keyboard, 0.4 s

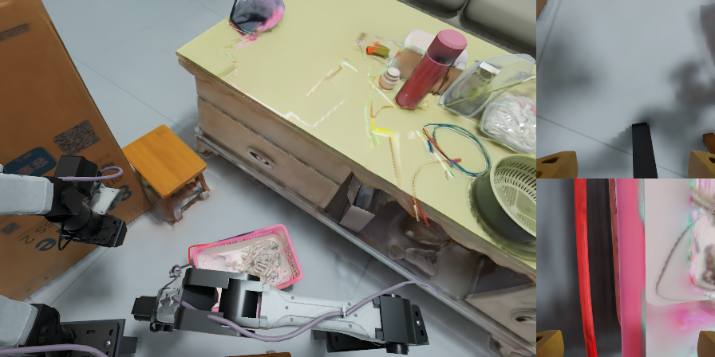R -98 945 125, 19 92 36, 91 -30 29, 63. L -307 695 218, 1 100 6, 99 0 -11, 51. Camera 1069, 10 86 49, 99 -11 0

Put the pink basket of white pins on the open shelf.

R> d8 f28 w10
